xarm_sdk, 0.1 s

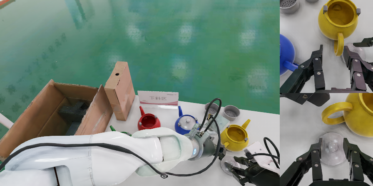R 497 -151 35, 47 44 -76, 69 -73 0, 40. L 530 -84 97, 50 -43 -75, -57 -82 9, 39. Camera 204 34 734, 60 29 -75, 30 -95 -13
right.set_servo_cartesian([497.3, -150.8, 34.5, -179.7, -40.1, 43.1])
right.set_gripper_position(344)
left.set_servo_cartesian([530.1, -83.5, 97.0, 173.4, -40.8, -30.2])
left.set_gripper_position(338)

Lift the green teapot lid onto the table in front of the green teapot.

right.set_servo_cartesian([497.3, -151.7, 35.0, -180.0, -40.1, 43.4])
right.set_gripper_position(346)
left.set_servo_cartesian([531.5, -81.3, 98.3, 173.4, -40.8, -30.2])
left.set_gripper_position(345)
